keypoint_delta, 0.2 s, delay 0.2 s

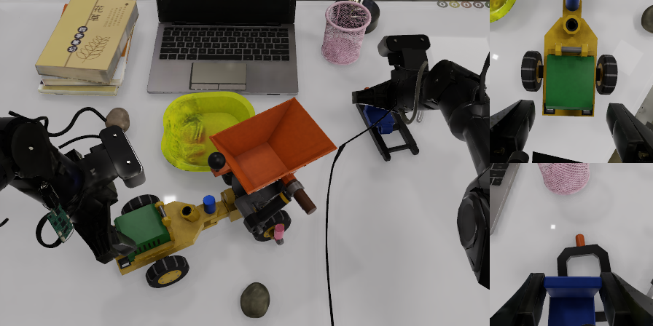R 243 666 595, -19 77 60, 98 11 17, 46. L -173 597 312, 29 95 12, 44 -2 -90, 63. Camera 726, 0 83 56, 100 0 0

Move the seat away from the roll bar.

R500484499548503513458492497 L500500500498500504502500496
